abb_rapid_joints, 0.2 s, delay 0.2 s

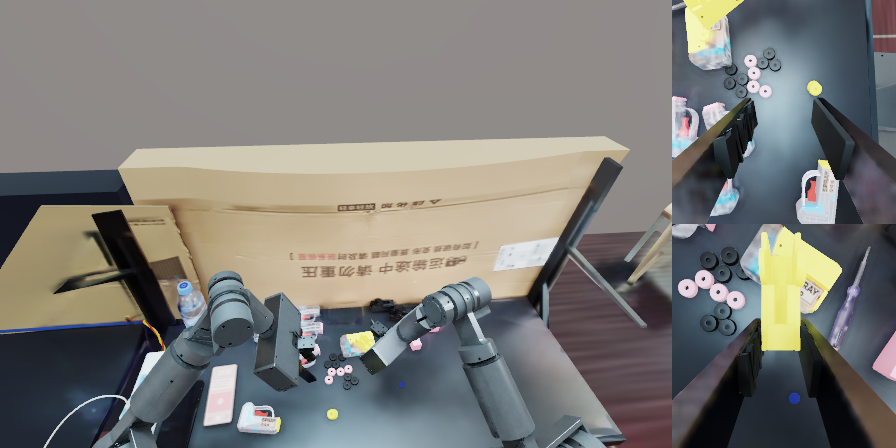R joints 123 -94 -100 -88 2 103 -15, 495 -105 70, 27 26 -93, 68 -73 0, 23. L joints 55 101 -55 -93 -22 110 22, 428 55 125, 2 -43 -90, -100 -5 0, 40. Torso joints 34. Base. Camera 57 1 806, 80 0 -61, 0 -100 1
T_ROB_R: MoveAbsJ [122.6,-94.0,-100.0,-88.4,1.6,103.4,-15.0], vmax, fine, tool0;
T_ROB_R: g_MoveTo 22.5;
T_ROB_L: MoveAbsJ [55.4,101.4,-54.8,-93.5,-22.2,110.2,21.8], vmax, fine, tool0;
T_ROB_L: g_MoveTo 40.4;
Set_torso [34.0];
Set_base [0.0,0.0,0.0];

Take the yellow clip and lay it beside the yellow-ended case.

T_ROB_R: MoveAbsJ [127.6,-92.7,-106.0,-81.3,17.5,104.3,-35.2], vmax, fine, tool0;
T_ROB_R: g_MoveTo 19.3;
T_ROB_L: g_MoveTo 39.5;
